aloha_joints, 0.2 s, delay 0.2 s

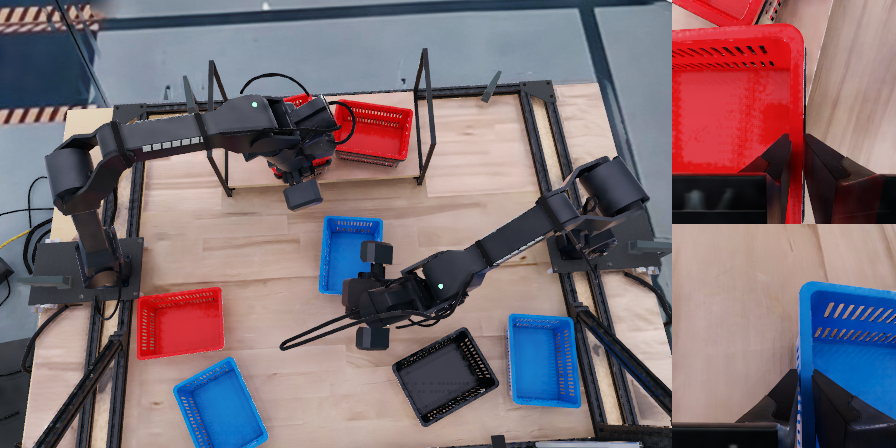R joints 20 110 67 -12 26 14, -80 -3 57, 23 61 -76, 97 -12 20, 5. L joints 18 108 90 -56 -9 8, 155 72 132, 24 -21 -95, -95 -23 -20, 5. Camera -281 26 966, 35 -1 -94, -6 -100 -1
[0.322, 1.887, 1.566, -0.979, -0.149, 0.135, 0.07, 0.342, 1.923, 1.161, -0.205, 0.450, 0.245, 0.06]

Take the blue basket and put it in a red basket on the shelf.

[0.368, 1.795, 1.527, -1.001, -0.079, 0.192, 0.39, 0.329, 1.889, 1.228, -0.300, 0.440, 0.230, 0.00]
